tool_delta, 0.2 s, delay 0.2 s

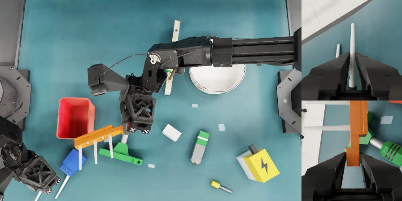R -63 643 70, -37 72 -59, -18 56 81, 18. L -295 747 -81, 3 83 -56, -85 31 42, 5. Camera 791, 0 98 20, 100 0 0

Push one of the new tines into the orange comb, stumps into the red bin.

R540545484522499520487 L498501493525483499495
